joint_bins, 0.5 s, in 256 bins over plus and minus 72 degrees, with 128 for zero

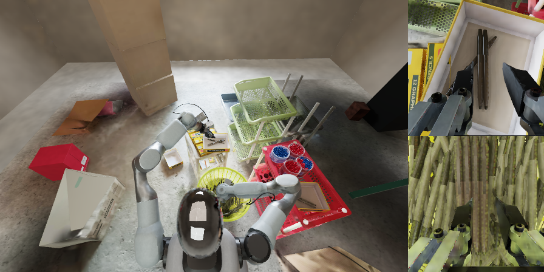R joints -152 -47 94 123 153 22 71, 353 -149 330, 23 -10 -97, -41 -91 0, 24. L joints -60 -81 100 -50 -95 33 51, 680 -71 663, 20 -57 -80, -94 -34 0, 29. Camera -51 -17 1556, 63 2 -77, 0 -100 -2

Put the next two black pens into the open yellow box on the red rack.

127 128 127 126 127 127 126 65 128 128 128 128 128 128 128 82
